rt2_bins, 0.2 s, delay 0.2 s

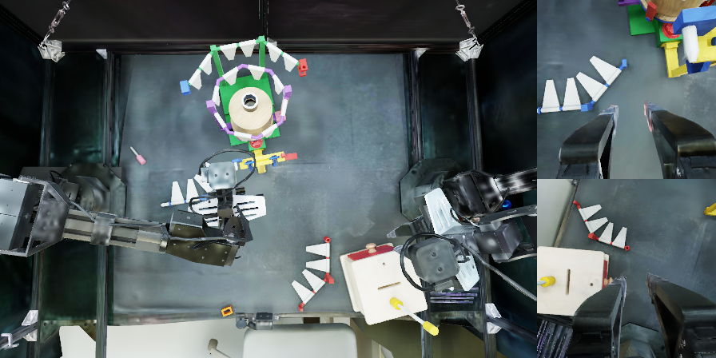R -86 -235 300, -17 49 -85, 94 34 1, 19. L 19 82 145, 52 8 -85, 12 -99 -2, 25. Camera -20 6 857, 9 -2 -100, -1 -100 2

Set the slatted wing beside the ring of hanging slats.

0 128 128 128 128 128 128 173 123 142 114 125 140 131 146
